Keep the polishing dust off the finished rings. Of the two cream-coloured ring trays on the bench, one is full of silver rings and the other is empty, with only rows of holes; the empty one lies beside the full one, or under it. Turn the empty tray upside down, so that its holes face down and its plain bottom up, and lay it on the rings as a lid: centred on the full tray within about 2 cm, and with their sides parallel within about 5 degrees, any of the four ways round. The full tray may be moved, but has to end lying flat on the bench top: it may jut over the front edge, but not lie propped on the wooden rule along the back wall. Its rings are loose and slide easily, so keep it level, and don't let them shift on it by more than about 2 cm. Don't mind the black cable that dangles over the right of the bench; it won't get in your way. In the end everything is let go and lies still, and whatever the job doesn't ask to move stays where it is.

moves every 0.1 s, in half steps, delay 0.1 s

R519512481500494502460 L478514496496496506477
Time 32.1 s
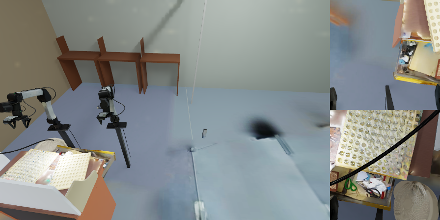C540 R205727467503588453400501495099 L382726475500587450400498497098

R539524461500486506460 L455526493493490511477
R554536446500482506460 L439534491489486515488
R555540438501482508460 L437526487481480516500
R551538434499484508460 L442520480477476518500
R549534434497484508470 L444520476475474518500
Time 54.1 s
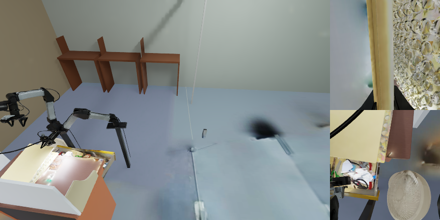C540 R184736480500590456400502503098 L225780456465516408509599514014

L489492507499502510490
L490490503499502508490
L494488500498502506490
L498490498498500506490
L500494496
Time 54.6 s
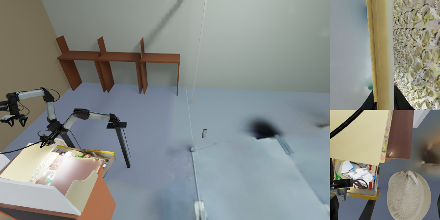C540 R184736480500590456400502503098 L224780457463514408506599513014

L502496496
hold
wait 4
L508510495
L512520495502496500490
L510532497
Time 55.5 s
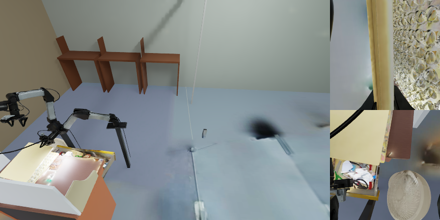C540 R184736480500590456400502503098 L224779457463513408504599512014

L510546499
L510536497504498496514
L510518497506498496513
L510504495514498495519
L510508495525498488508
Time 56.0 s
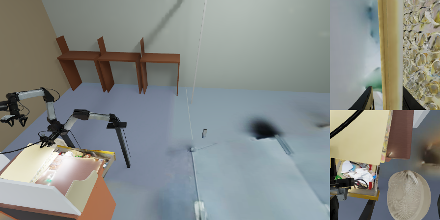C540 R184736480500590456400502503098 L224782457463513408501599513029

L510508495535500485511
L512504497541500483507
L516506503545502480500
L519510511548502478500
L524520520548502478500
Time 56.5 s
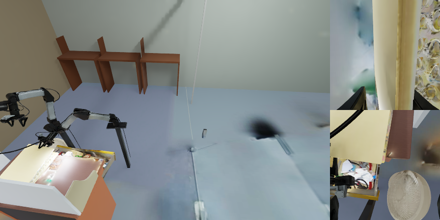C540 R184736480500590456400502503098 L222781455464529412501595531040

L526528530548502476500
L531530540538502477500
L531526544528502478500
L533520540518502479500
L531514538513502481500
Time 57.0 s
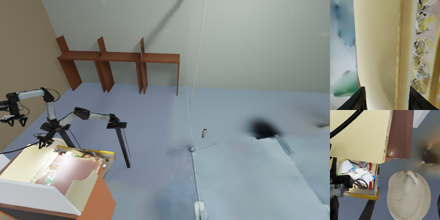C540 R184736480500590456400502503098 L223784457465544418503589546040

L529510540511502481500
L529510540509502483500
L529506538509502483500
L531506532507500483500
L528502524507500483500
